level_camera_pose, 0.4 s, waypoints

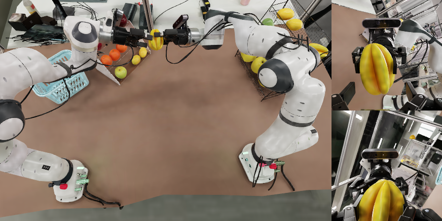R -70 699 684, -92 -27 -27, -35 87 35, 64. L -88 692 653, 92 37 9, 38 -86 -34, 89. Camera 1158, -2 92 40, 100 2 0
R483675421408473473465587535064 L478673413592537509538414466089

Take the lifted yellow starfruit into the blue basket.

R481672422408471475463585537023 L484676415592537510538414465089
